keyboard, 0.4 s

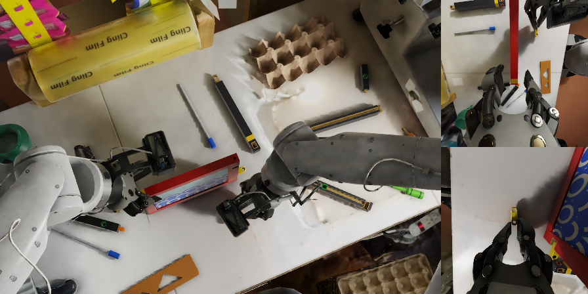R 50 1042 184, -41 87 -29, -57 1 82, 11. L -131 878 200, 46 87 19, 38 1 -93, 39. Camera 1063, 0 95 30, 100 0 0

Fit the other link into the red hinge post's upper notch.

R> a1 r86 w1 e2 x11
